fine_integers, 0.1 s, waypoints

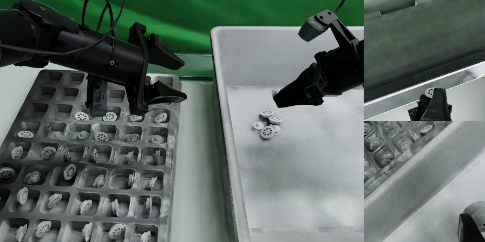R 416 -131 138, 18 65 -74, 77 -56 -30, 20. L 424 48 161, 28 -78 -56, 94 8 34, 53. Camera 29 33 509, 66 1 -75, 2 -100 1
41593,-13124,13750,-22871,-10165,-6177,1958,42372,4779,16075,16259,14927,-4555,5320

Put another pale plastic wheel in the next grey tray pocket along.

41947,-12841,15571,-22770,-8237,-6733,436,41816,2403,17365,16238,14036,-4533,5432
